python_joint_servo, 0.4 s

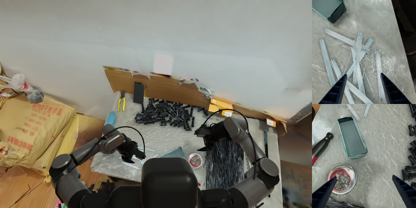R joints -40 -68 38 -76 72 -75 2, 378 -267 150, -3 54 -84, 100 5 0, 97. L joints -49 50 -56 -95 -95 -71 -18, 310 107 89, -18 -37 -91, -89 46 -1, 56. Camera -12 15 1313, 49 -3 -87, -4 -100 2
right.servo_j([-0.699, -1.192, 0.660, -1.334, 1.263, -1.302, 0.042])
right.gripper.move(0.097)
left.servo_j([-0.861, 0.881, -0.978, -1.657, -1.654, -1.241, -0.311])
left.gripper.move(0.056)

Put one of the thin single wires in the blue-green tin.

right.servo_j([-0.726, -1.226, 0.653, -1.190, 1.164, -1.349, -0.045])
right.gripper.move(0.098)
left.servo_j([-0.909, 0.840, -1.035, -1.591, -1.628, -1.257, -0.197])
left.gripper.move(0.038)
